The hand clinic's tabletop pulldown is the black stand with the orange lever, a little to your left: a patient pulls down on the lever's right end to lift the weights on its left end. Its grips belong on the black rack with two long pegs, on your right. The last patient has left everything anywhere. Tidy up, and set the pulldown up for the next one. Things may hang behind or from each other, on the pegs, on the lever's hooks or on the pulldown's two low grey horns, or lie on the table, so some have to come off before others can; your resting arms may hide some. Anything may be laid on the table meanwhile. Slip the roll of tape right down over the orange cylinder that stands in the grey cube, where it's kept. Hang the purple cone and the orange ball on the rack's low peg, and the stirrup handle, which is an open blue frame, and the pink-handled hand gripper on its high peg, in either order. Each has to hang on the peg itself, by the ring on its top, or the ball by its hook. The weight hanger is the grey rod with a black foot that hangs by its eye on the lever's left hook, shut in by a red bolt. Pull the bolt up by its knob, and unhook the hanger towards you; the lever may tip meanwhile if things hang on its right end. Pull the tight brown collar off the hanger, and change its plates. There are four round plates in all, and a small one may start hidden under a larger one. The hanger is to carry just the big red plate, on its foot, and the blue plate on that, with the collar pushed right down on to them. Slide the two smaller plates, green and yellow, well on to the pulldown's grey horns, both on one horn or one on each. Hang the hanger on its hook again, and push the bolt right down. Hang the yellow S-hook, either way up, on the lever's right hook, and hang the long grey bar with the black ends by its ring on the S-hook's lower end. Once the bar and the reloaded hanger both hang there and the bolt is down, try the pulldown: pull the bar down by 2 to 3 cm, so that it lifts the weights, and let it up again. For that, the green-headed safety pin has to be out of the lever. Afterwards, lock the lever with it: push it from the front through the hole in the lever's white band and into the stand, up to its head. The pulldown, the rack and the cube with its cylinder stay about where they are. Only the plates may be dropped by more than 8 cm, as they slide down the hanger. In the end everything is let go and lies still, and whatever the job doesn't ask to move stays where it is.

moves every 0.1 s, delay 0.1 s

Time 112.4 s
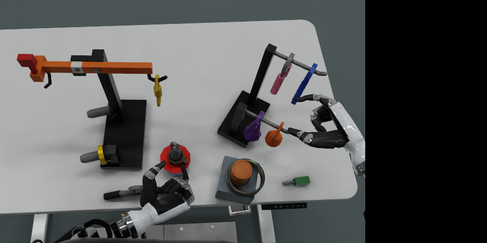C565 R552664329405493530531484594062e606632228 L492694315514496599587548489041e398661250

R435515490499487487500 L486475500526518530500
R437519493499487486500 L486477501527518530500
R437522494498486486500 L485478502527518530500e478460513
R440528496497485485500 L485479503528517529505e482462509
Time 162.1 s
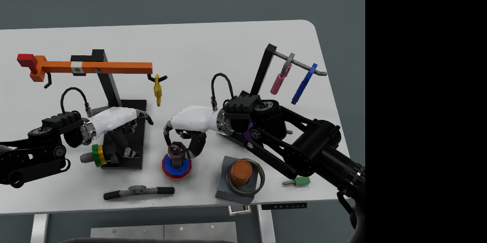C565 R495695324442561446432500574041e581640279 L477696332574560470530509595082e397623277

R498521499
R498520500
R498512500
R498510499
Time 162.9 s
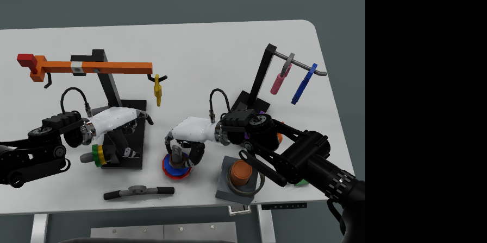C565 R495709324442561446432500574041e578646278 L477696332574560470530509595082e397623277

R498504500
R498505500
R497505500
R497505500
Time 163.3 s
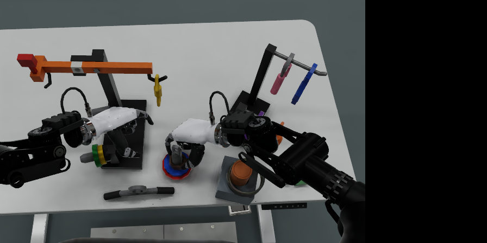C565 R495711324442561446432500574041e577647278 L477696332574560470530509595082e397623277

R497504500
R499503499500500501529
R500503498500500500529
R500503498500500500522
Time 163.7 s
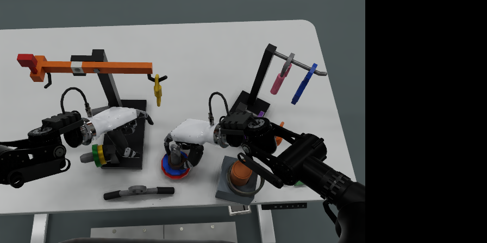C565 R495712324441560446432499574048e576647278 L477696332574560470530509595082e397623277

R498498501501500501506
R498497501
R498497501
R498497501
R498496501
R498497501
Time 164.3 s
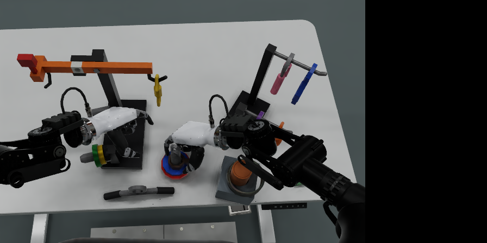C565 R495713323441561446432500573058e577648278 L477696332574560470530509595082e397623277

R498497501
R499497502
R499498501
R499498501
R498497501
R498497501
R499498501
R499498501
R498497501
R498497501
R499498501
R501489504
R504480507
R511469512503504502493
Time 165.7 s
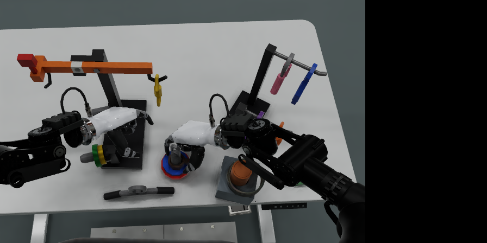C565 R496711323441561446432500574058e578647277 L477696332574560470530509595082e397623277

R517464514505509502493
R528462499509516502486 L512501495502497496476
R535463481513521503488 L524503490504494492476
R531472469511516502495 L529511483502495489466
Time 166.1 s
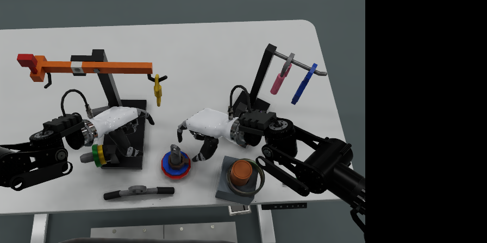C565 R504698325432564464446490584048e588642270 L480696332578558475527505596070e397625277

R523479468508509502500 L528517482500496487480
R514485478505504502500 L522520485497498488491
R510490486503502501500 L516521489496499490500
R504494495 L508512495498499495500
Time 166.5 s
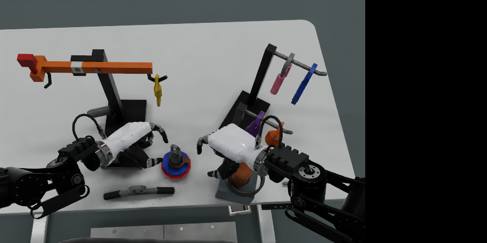C565 R512690314427565479457481588045e600636256 L489701327587544479523502597041e399634275

R501497499 L503505497
R500498501
R500497501
R499497501
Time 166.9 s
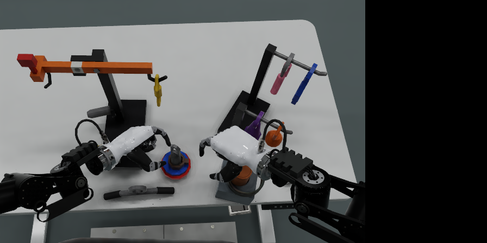C565 R513690313427565480458480588045e601634254 L490703326589541479522502598041e400637275

R499497501
R499497501
R499497501
R499497501
R499497501
R499498501
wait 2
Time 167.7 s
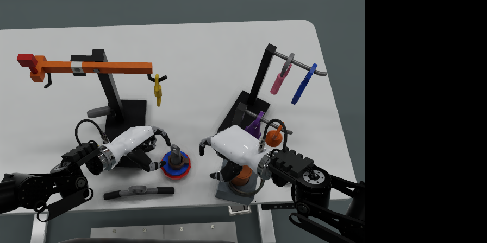C565 R513690313427565480458480588045e601634254 L490703326589541479522502598041e401638275

hold
L508504498500501500500
L516507497500502500500
L518508496
L514507496
L507505498499500500461
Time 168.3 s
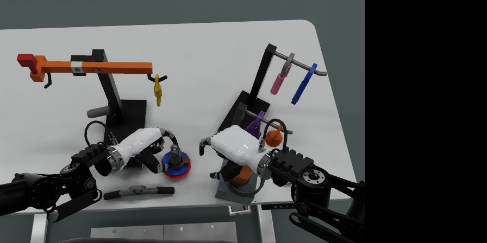C565 R513689314427565480458479588045e601634254 L496705325588541478524502597041e404640276

L502503499499500500461
L500502500500500500482
L499502500500500500482
L499502500500500500482
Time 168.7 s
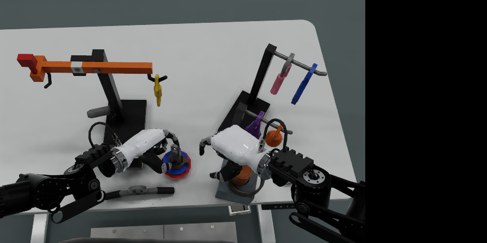C565 R513689314427565480458479588045e601634254 L497705325588541477524502597023e405640276

L499492499
L499481499
L499476501
L499477504
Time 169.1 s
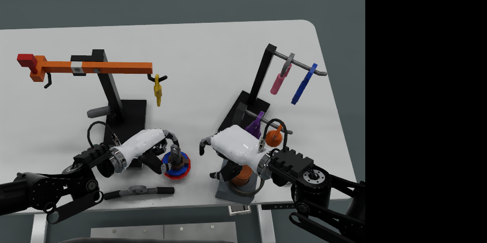C565 R513689314427565480458479588045e601634254 L497702324588541477524503597023e404638276

L499487503
L500494502
L500498501
L500498501
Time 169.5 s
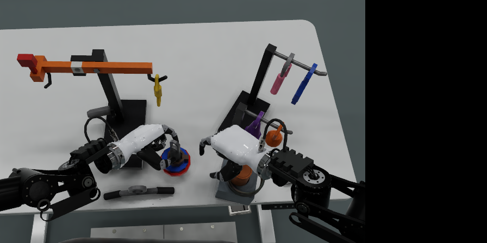C565 R513689314427565480458479588045e601634254 L497697324588541477524502597023e402635277

L500498501
L500498501
L500498501
L500498501
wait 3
L493488502500497500490
L485476502500494500490
L474468503501492500490
L466467503501491500490
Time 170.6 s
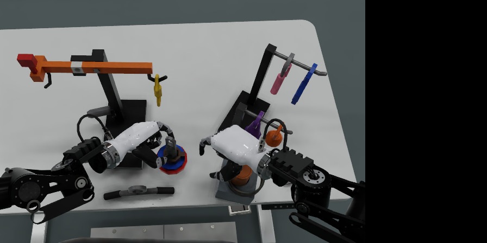C565 R513689314427565480458479588045e601634254 L492690325590541483518503598023e397630274

L460471502501490500490
L457474502501490500490
L454479501500490500490
L453481501500490500490e472488469
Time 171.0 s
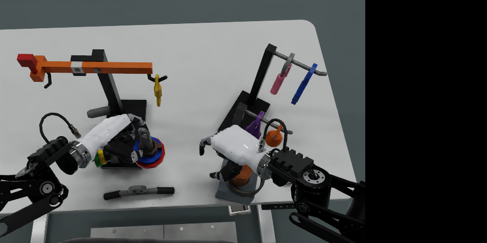C565 R513689314427565480458479588045e601635254 L478680325591540493507503600023e387623268

R488503497498502502500 L451486501500490500490e474490467
R476505495496503505500 L449494500500491501490
R467509490493503508492 L449497501500491501490
R466513490492505509492 L450495504500492500490
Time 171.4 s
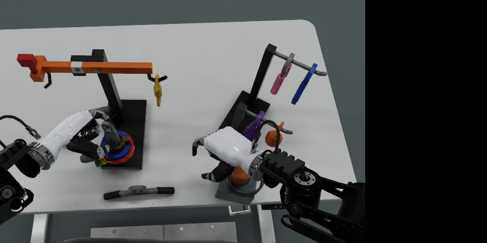C565 R505691313422559480463481591041e598641257 L458674327592540506493502600023e376617256

R467516490491507510492 L450498506500492500490
R467517489490507511500 L449500510500492501490
R468520489489508512493 L452501516500492501490
R469521489488510513495 L455501521500492501490
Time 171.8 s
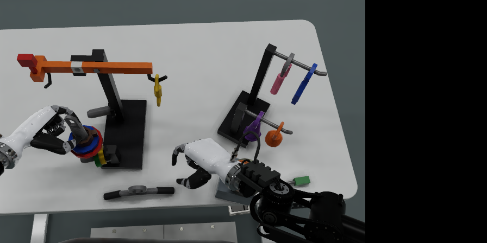C565 R492697310411543483476487596029e591652258 L439673331591540515483502598023e373614248

R471521487488511512500 L463502527500493500490
R472521486489510512500 L471502531500494500490e503510507
R479516489492507509500 L484500527501496500490
R486512491495505506500 L492504518
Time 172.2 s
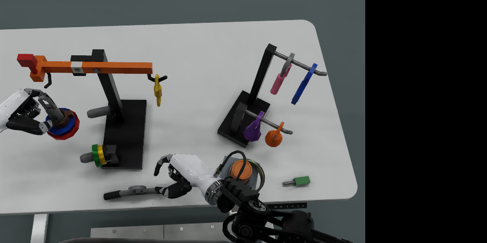C565 R481704306404526491491498600027e583663255 L427672343589539524474501597023e373615249

R493505496498502503500e493510492 L498504507
R498503496 L501500503
hold
hold
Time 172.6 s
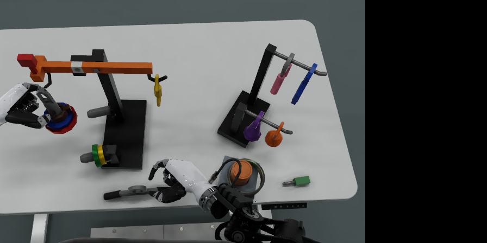C565 R480705305403523493493499600027e581666253 L426674345589540523474501596023e374616251

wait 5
L499500507
L499500514
R496504500 L500501517
R493508500 L502502516
